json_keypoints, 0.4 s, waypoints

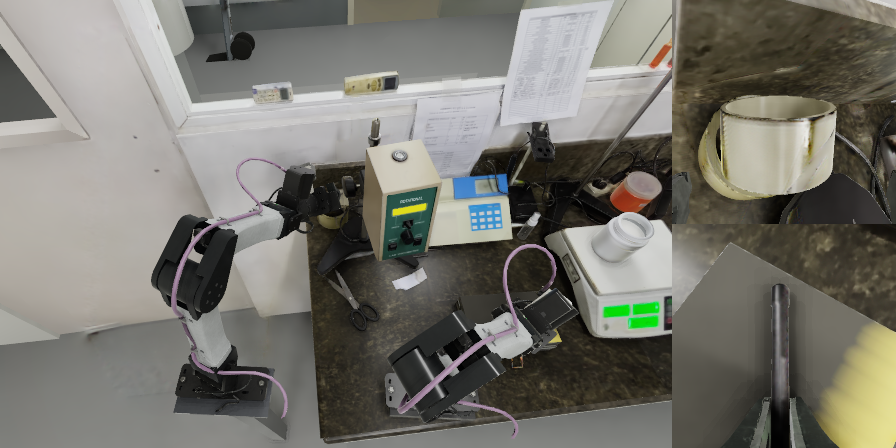R 157 -460 79, 41 -47 -78, -77 -64 -2, 8. L 451 36 143, 72 -32 -61, -1 -89 45, 89. Camera -171 -42 927, 57 4 -82, 5 -100 -1
{"right": {"points": [107.4, -403.5, 172.4, 167.6, -451.1, 79.1, 145.8, -469.1, 78.5]}, "left": {"points": [364.4, 74.2, 216.4, 450.3, -12.7, 167.3, 451.7, 84.3, 118.3]}}

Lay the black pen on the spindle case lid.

{"right": {"points": [107.9, -406.9, 175.6, 173.3, -450.9, 82.3, 138.6, -479.1, 82.0]}, "left": {"points": [364.4, 74.0, 216.2, 450.5, -13.0, 167.1, 451.8, 84.4, 118.0]}}
